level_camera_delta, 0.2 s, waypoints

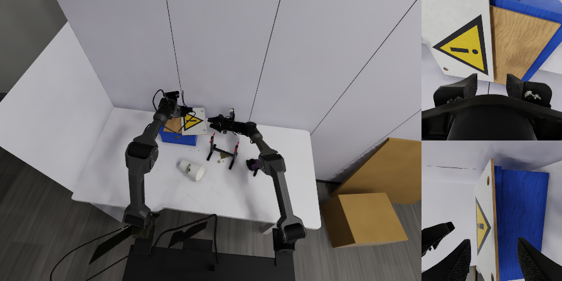R 23 982 718, -93 20 31, 22 97 3, 49. L -145 906 714, 7 87 48, -99 11 -6, 42. Camera 1090, 2 85 52, 100 -2 0

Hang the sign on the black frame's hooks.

R484503501501500499501 L500500500500500500499
